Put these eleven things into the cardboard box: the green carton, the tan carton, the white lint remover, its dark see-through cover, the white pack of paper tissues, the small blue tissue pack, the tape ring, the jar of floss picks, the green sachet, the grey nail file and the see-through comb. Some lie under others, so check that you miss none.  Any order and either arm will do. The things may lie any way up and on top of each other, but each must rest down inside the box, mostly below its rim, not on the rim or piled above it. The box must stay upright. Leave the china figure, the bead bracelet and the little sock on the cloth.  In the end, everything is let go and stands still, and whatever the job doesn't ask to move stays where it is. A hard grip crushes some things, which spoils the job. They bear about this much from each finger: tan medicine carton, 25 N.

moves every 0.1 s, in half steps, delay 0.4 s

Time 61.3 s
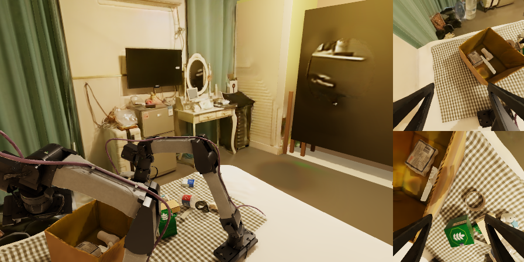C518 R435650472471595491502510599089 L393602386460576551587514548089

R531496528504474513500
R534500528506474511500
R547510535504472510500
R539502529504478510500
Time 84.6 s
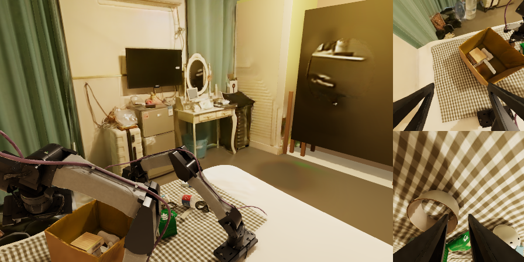C518 R438684494500600500511500599034 L393602386460576551587514548089

R503514500
R501510499
R501504499
hold
hold
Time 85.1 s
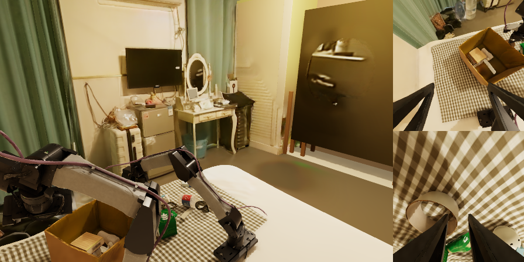C518 R437685494500600500511500599034 L393602386460576551587514548089

hold
R500500500500500500495
R500500500500500500495
R500500500500500500490
R500500500500500500490
R500500500500500500490
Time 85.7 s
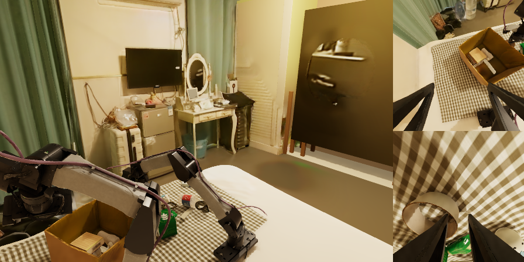C518 R438686494501600499511500599032 L393602386460576551587514548089

R500500500500500500490
R500500500500500500491
R500500500500500500493
R500500500500500500495
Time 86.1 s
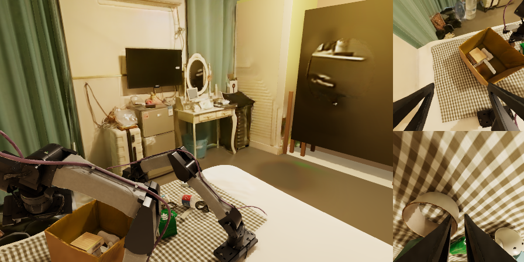C518 R438686494501600499511500599019 L393602386460576551587514548089

R500500500500500500495
R500500500500500500495
hold
R500500500500500500505
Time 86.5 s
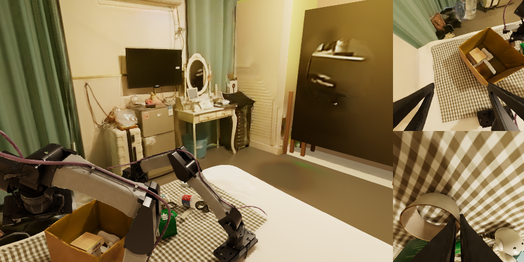C518 R438686494501600499511500599005 L393602386460576551587514548089

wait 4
R500492500
R500486500
R500468500
R500450500
R500424497
R498406493
R500388483501502501500
R500374475501504504500
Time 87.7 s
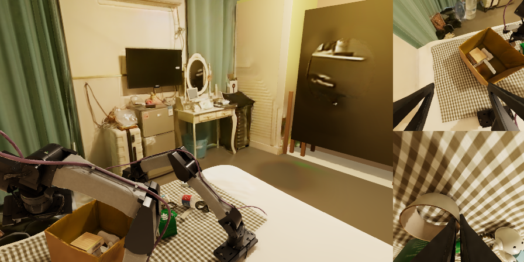C518 R438685494501600499511501599005 L393602386460576551587514548089

R501362459503506508500
R502354449504506513500
R501338442507508521500
R496328441510510530500
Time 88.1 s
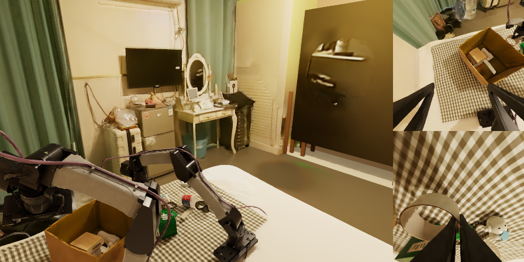C518 R436675494501600500512500599005 L393602386460576551587514548089

R495332439510512535500
R494340438509514537500
R491364427505516535500
R486384417502516533500
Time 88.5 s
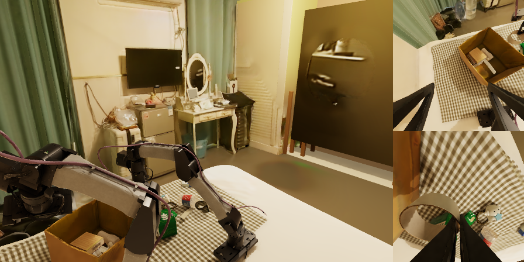C518 R435659488496600502514499599005 L393602386460576551587514548089

R485414410496518524500
R485436410492518520500
R486450420492520517500
R488456421492520517500
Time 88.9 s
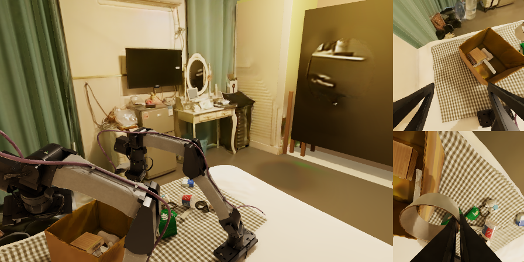C518 R433640477482598506519497598005 L393602386460576551587514548089

R488456418492520517500
R486456414490520519500
R488458441492516517500
R487460442492518517500
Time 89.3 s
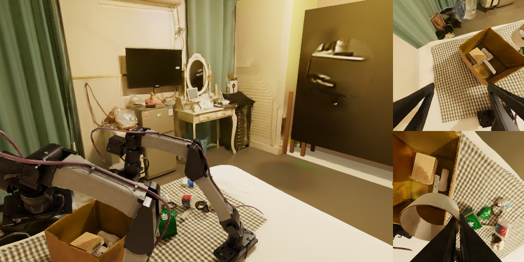C518 R430635462478597504525502597005 L393602386460576551587514548089

R484458437490518519500
R479458424489520523500
R482460438492514520500
R481468437490514519500
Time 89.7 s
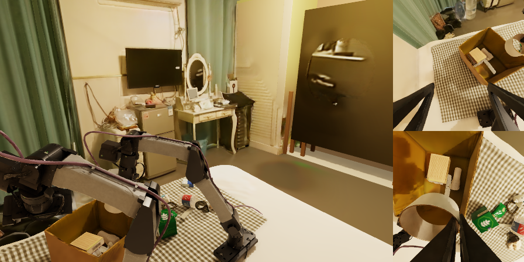C518 R428635449476597501531507595005 L393602386460576551587514548089

R479474438490516516500
R479478441490516516500
R479502441493514507500
R479528444494514500500
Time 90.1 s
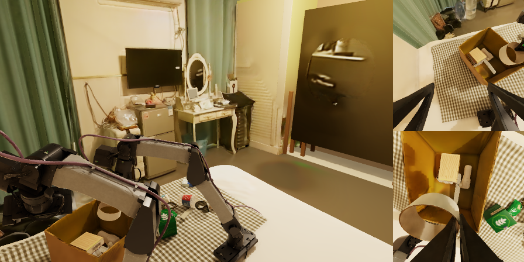C518 R426635437474597498536512592005 L393602386460576551587514548089

R481530465496512499500
R483552480500510492500
R487562493503508486500
R490562496504506484500
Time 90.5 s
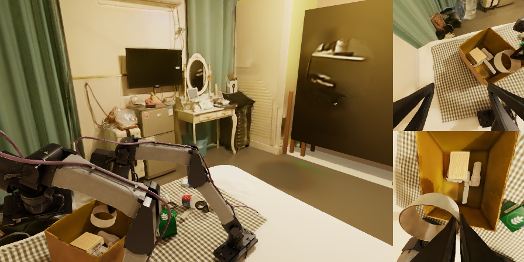C518 R425635427472596495541516590005 L393602386460576551587514548089

R493570499504504482500
R496570499505502483500
R497560500504500484500
R497566500505500486500
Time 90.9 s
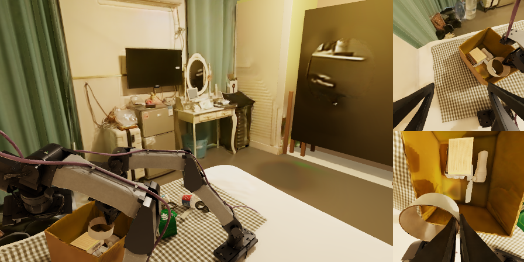C518 R423645424480598495546513588005 L393602386460576551587514548089

R500572500505500486500
R499560499506500489500
R497562500504500493500
R494560500504498496500
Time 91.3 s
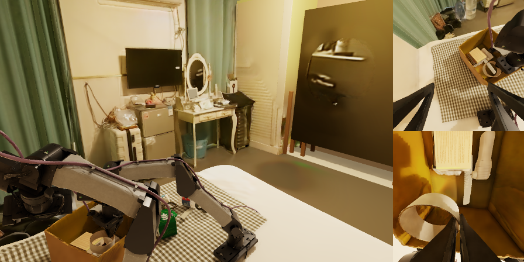C518 R423658424492600497549507587005 L393602386460576551587514548089

R494556500503498497500
R489542500
R489536500
R492528500
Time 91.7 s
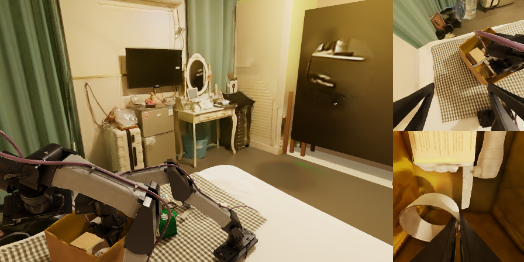C518 R424669424500600498549501587005 L393602386460576551587514548089

R492526500
R492520500
R489516500
R492516500
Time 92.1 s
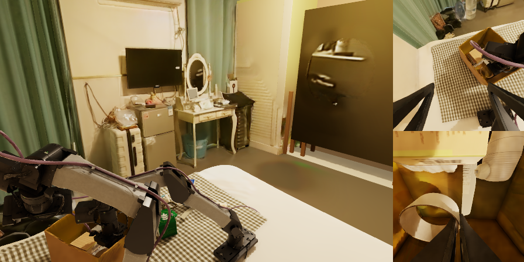C518 R424677424503600498549500587005 L393602386460576551587514548089

R492516500
R494518500
R494514500
R496510501
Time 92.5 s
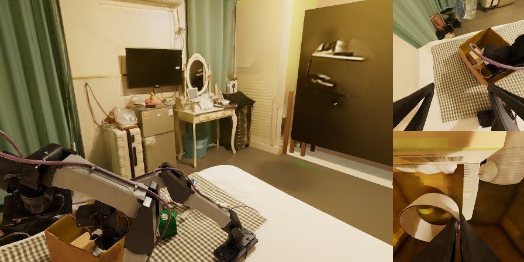C518 R424680424502600498549500587005 L393602386460576551587514548089

R494504500
R496502501
hold
hold
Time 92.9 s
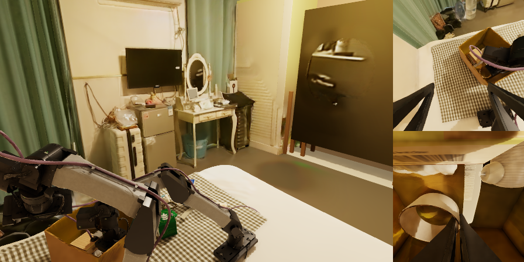C518 R424683424502600498549501587005 L393602386460576551587514548089

R499502501503498500514
R499502501503500500512
R499500501503500500507
hold
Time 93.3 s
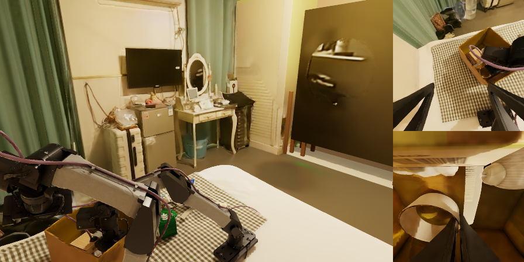C518 R423683423501600498549501587005 L393602386460576551587514548089

R497496500
R497496500
R497492500
R496488499
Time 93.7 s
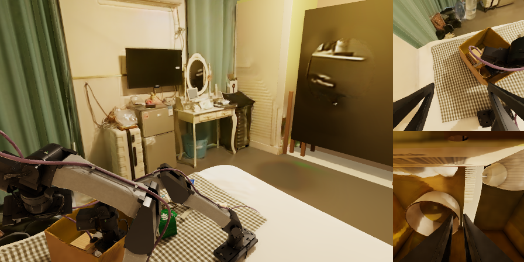C518 R423684424501600499549500587017 L393602386460576551587514548089

R497472497
R501458499
R504438499500500500500
R508424500500500500500
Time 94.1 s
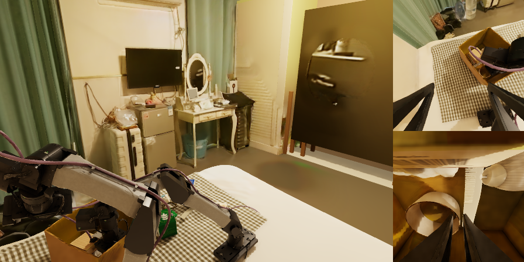C518 R423683424501600500549500587017 L393602386460576551587514548089

R510404501499500504500
R513390501499500510500
R513374501496500518500
R511352503495500528500
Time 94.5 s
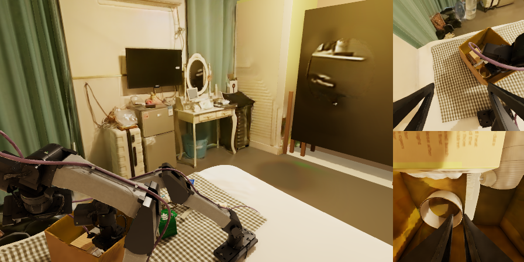C518 R421677423499600499549501587017 L393602386460576551587514548089

R511342511496500533500
R513348521496498533500
R525380544499496521540
R535408562502494513540
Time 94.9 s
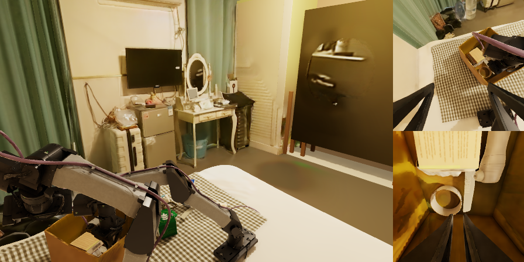C518 R422667423496600499549503587017 L393602386460576551587514548089

R531436560502496507536
R538454567504494501516
R546466567506492497508
R552472573506490494500
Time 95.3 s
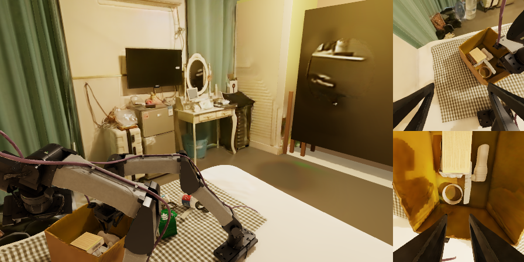C518 R424648425484599498547510588046 L393602386460576551587514548089

R553470583504490496500
R553466586504490501500
R555468581503488503500
R552468579504488507500
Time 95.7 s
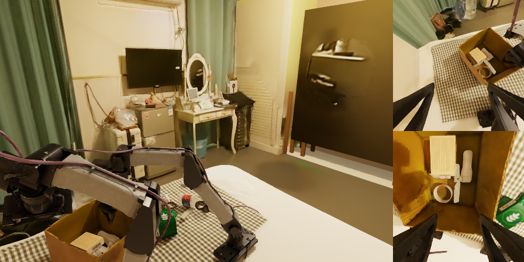C518 R428645436486599499546507589072 L393602386460576551587514548089

R545470577503486511500
R536472569503488514500
R535472570503488517500
R533472572503486520500
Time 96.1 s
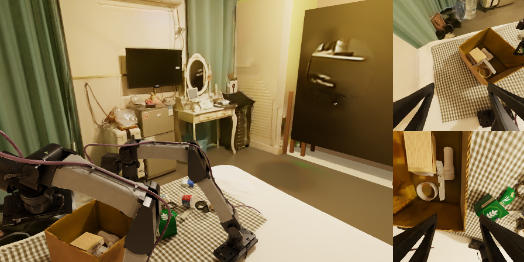C518 R436645449491600501545503589072 L393602386460576551587514548089

R526472559502488518500
R526472562502486521500
R526474562502486521500
R525478549500486520500
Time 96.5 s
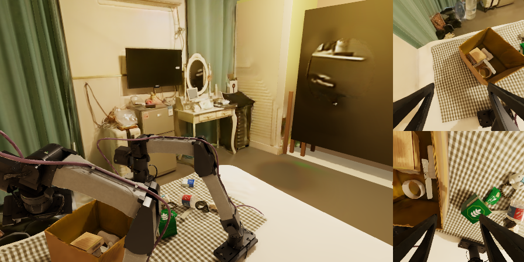C518 R443644462490600502542502591072 L393602386460576551587514548089

R526476556502488521500
R526478559503486523500
R520478545502488521500
R523484553503488523500
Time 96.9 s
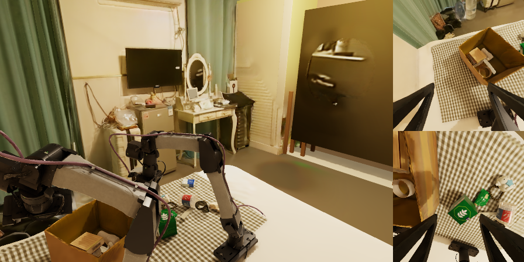C518 R449644473487599503539503592072 L393602386460576551587514548089

R523488556503486523500
R518488542503486520500
R519492552505488521500
R521498553506486523500
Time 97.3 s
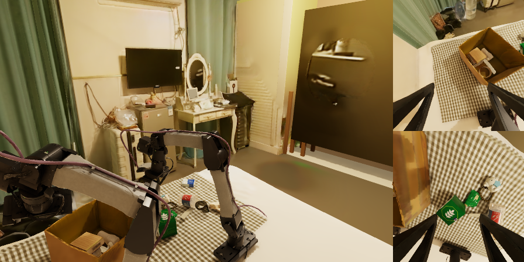C518 R455645484483598503537504593072 L393602386460576551587514548089

R516496544505488521500
R521498553506488523500
R518498556507486524500
R515498548506486523500
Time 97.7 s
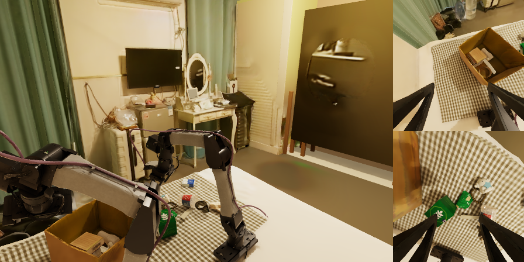C518 R459647493479598503534505594072 L393602386460576551587514548089

R519500555507488521500
R516506558509486523500
R515510551506488520500
R519516558506488520500
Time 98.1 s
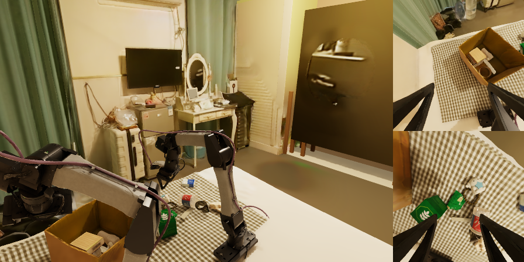C518 R465652502475597502532506595072 L393602386460576551587514548089

R516522561503486520500
R516526558502486518500
R519530561503486517500
R518524562506486520500
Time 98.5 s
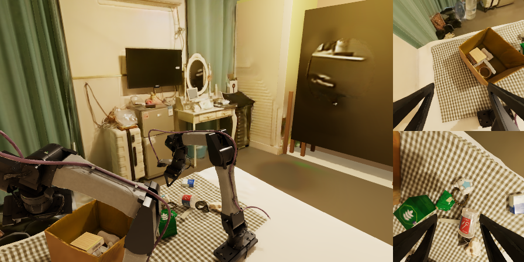C518 R470654511469595505530505595072 L393602386460576551587514548089

R518520562507486521500
R519518569507488521500
R519518572507486521500
R515512571510486521500
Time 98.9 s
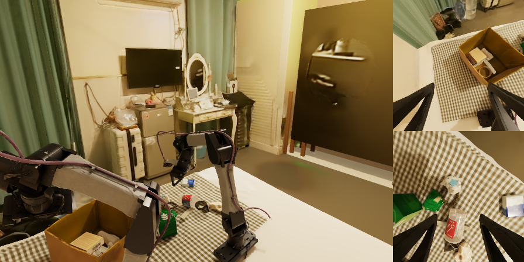C518 R475660521466594504527506596072 L393602386460576551587514548089

R517512572510486521500
R518512573510486521500
R512508565510488521500
R516510566510488521500
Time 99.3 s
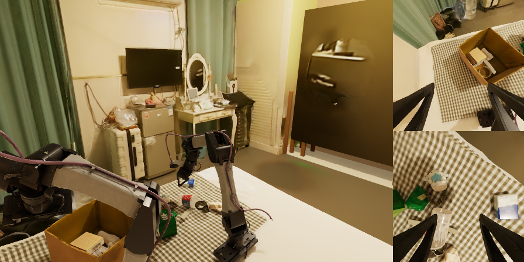C518 R481666531461592504524506597072 L393602386460576551587514548089

R518510565509488520500
R511502555509490520500
R513504549507490518500
R510502541504490518500
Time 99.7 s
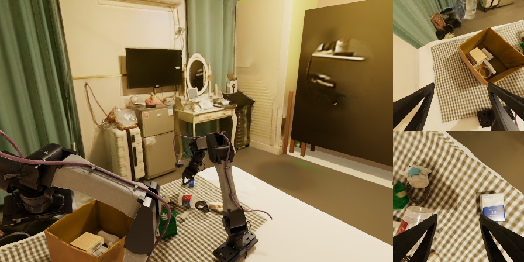C518 R486671542457590505521505598072 L393602386460576551587514548089

R509502545506490517500
R507500530503492514500
R506498520500494514500
R503496514500494514500
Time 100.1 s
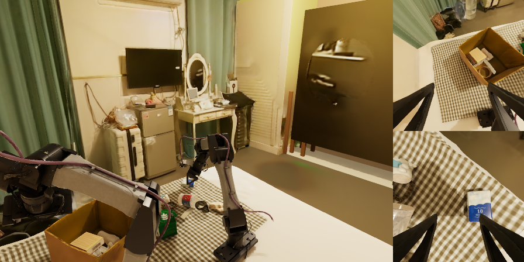C518 R490675551453588506518503598072 L393602386460576551587514548089

R503496517500494514500
R504496515502496513500
R504496513500496511500
R503494511500496511500
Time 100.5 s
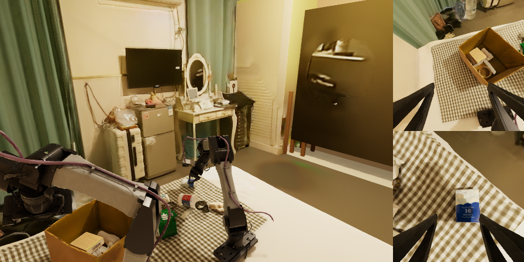C518 R492678557451587507516501599072 L393602386460576551587514548089

R502494513500496511500
R503494511499496513500
R500492506499498513500
R499490501499498513500
